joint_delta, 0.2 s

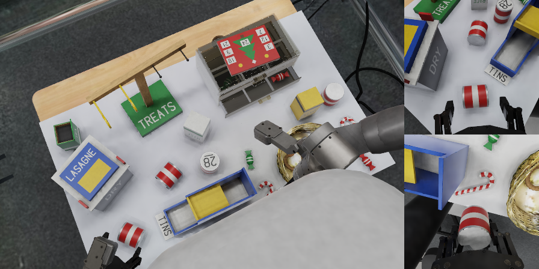R joints 49 66 -109 -122 118 26 -42, 136 -176 117, -12 21 -97, 19 -95 -23, 50. L joints 50 34 0 -111 -1 7 -30, 202 191 98, 46 -54 -71, -76 -65 0, 72. Camera 123 31 1012, 24 -12 -96, -44 -90 0

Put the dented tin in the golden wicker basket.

R523537499504452564534457
